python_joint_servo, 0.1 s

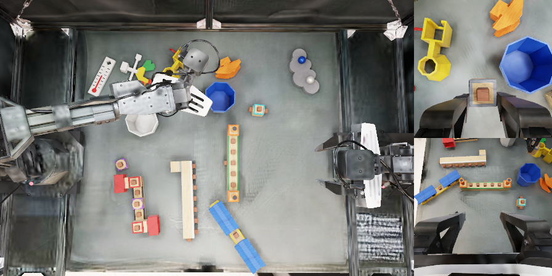R joints 2 -48 38 -1 64 2, -6 -235 273, -1 57 -82, 100 0 -2, 55. L joints 18 13 11 18 51 -56, 184 55 111, 31 -17 -94, -46 -89 2, 31. Camera -8 10 864, 10 -1 -100, 1 -100 1
right.servo_j([0.032, -0.842, 0.657, -0.010, 1.120, 0.035])
right.gripper.move(0.055)
left.servo_j([0.315, 0.228, 0.189, 0.321, 0.897, -0.969])
left.gripper.move(0.031)

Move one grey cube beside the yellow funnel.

right.gripper.move(0.056)
left.servo_j([0.358, 0.300, 0.236, 0.380, 0.805, -1.072])
left.gripper.move(0.017)
